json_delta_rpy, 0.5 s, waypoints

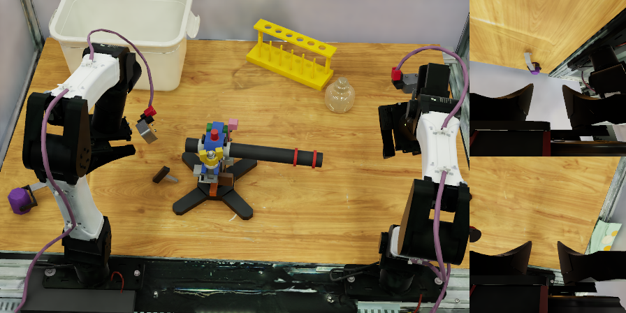R 239 -325 158, 56 9 -82, 17 -99 1, 55. L 193 340 158, -18 28 -94, -89 -45 3, 66. Camera -668 0 1199, 64 2 -77, 3 -100 0

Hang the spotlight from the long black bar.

{"right": {"position": {"x": 0.0, "y": 0.0, "z": -0.1}, "rotation": {"roll": 0.0, "pitch": 0.1, "yaw": 0.0}, "grip": 0.62}, "left": {"position": {"x": -6.1, "y": 134.5, "z": -56.6}, "rotation": {"roll": 10.2, "pitch": 3.1, "yaw": 4.8}}}
